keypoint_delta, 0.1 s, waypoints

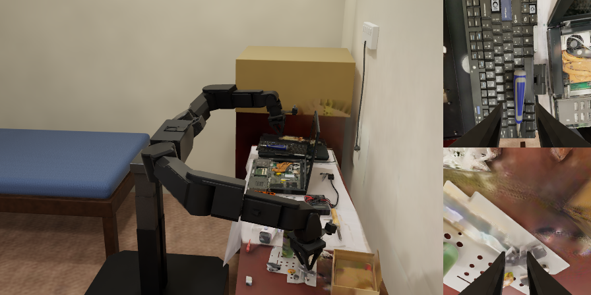R 250 783 1148, 9 99 5, 48 0 -88, 24. L 279 677 2067, 28 96 -4, -27 4 -96, 37. Base. Camera 807, 0 34 94, 100 0 0

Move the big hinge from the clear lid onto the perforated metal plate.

R500500501495500507503500493 L500499499499501497502501505 B500500500
